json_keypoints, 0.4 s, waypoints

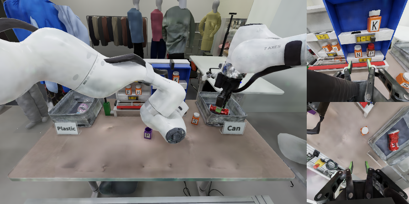R 448 -322 194, 0 0 -100, 72 -70 0, 47. L 574 -72 144, 97 1 -24, 1 -100 0, 55. Camera -58 15 561, 83 -3 -55, -2 -100 2
{"right": {"points": [447.9, -322.1, 314.4, 423.9, -299.0, 194.4, 471.7, -345.5, 194.4]}, "left": {"points": [458.1, -73.2, 173.1, 574.8, -109.7, 143.9, 574.1, -34.7, 143.6]}}

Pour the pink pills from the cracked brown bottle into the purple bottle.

{"right": {"points": [447.9, -322.0, 314.4, 424.0, -299.1, 194.4, 471.6, -345.4, 194.4]}, "left": {"points": [459.8, -112.0, 170.8, 577.0, -147.9, 143.2, 576.2, -73.4, 143.5]}}
